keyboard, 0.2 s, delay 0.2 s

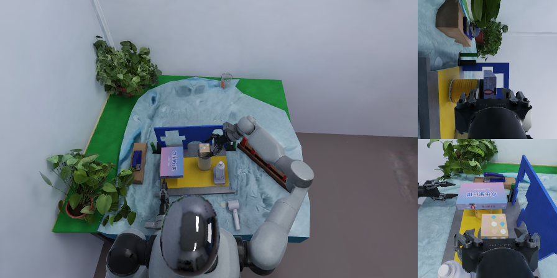R -11 1186 709, -71 71 -3, -5 -1 100, 91. L -228 1254 541, -6 -3 100, -2 -100 -3, 54. Camera 1397, 1 84 55, 100 -1 0

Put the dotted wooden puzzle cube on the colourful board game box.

R> d1 r1 x51
